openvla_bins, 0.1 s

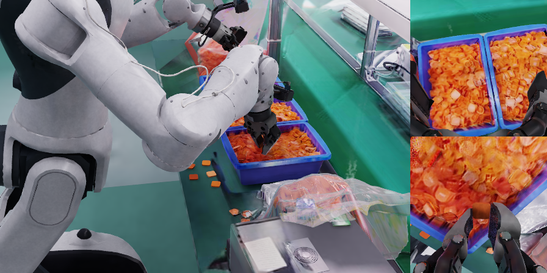R 149 24 1322, 20 69 70, 77 32 -54, 20. L 121 -252 1563, 82 47 34, 5 53 -85, 121. Camera 787, 0 -86 -51

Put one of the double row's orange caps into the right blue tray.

133 132 132 127 126 126 0 128 128 128 128 128 128 255
